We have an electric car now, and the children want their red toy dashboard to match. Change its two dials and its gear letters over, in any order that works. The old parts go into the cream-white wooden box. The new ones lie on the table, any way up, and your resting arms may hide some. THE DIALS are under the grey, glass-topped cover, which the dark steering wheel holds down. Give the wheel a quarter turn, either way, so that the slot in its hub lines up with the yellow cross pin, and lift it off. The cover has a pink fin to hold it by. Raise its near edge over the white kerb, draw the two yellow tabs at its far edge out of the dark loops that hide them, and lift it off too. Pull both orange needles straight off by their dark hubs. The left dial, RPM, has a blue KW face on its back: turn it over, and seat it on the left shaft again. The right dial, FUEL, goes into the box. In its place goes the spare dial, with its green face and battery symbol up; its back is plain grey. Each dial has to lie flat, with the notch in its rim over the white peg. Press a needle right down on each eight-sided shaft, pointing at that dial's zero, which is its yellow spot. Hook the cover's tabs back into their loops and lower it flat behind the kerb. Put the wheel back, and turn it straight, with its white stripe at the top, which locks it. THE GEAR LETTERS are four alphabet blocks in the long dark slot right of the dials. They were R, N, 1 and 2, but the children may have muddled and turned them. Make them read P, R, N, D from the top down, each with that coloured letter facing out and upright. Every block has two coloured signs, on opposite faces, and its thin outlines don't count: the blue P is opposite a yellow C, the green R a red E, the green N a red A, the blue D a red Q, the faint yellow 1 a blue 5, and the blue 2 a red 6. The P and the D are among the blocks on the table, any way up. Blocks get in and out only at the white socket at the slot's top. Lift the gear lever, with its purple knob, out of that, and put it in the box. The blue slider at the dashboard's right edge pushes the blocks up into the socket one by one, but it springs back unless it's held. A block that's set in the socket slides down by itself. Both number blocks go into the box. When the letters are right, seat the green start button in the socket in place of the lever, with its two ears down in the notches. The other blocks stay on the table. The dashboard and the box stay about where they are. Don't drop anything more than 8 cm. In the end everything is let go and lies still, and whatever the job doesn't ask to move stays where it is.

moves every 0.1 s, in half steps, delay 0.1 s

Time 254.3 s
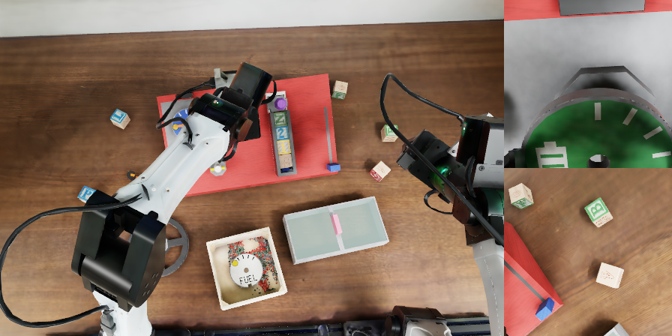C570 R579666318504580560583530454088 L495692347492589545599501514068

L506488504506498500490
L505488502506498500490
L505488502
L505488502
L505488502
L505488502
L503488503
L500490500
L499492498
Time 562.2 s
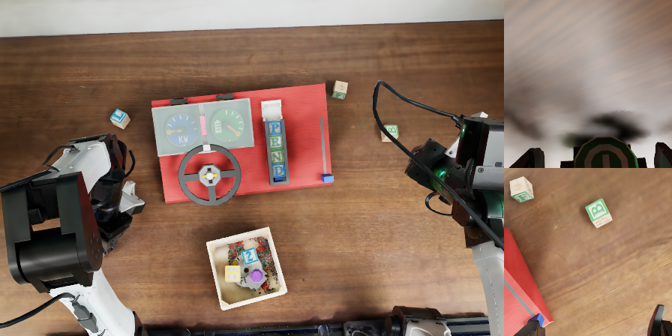C570 R579666317504579561588525460050 L425718288467580451582499443053

L505498502
L504498500
L504498500
L504498500
hold
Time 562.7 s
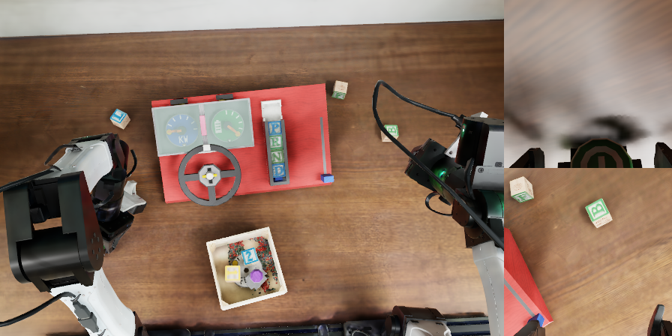C570 R579666317504579561588525460050 L426718288467580451582499443053

hold
hold
hold
L500498500500498500460
L500498500500498500460
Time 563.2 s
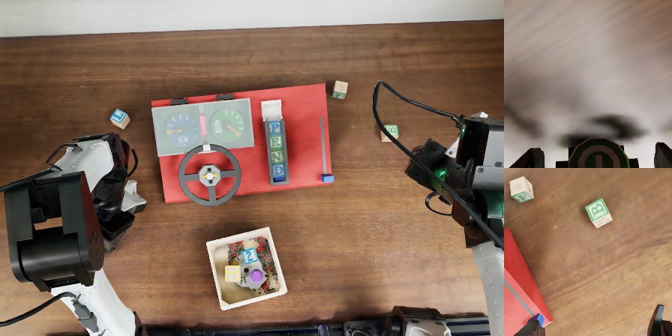C570 R579666317504579561588525460050 L426718288467580450583499444043

L498500501500500500467
L497500499500500500475
L497500499500500500475
L497500499500500500475
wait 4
L500480500
L500458500
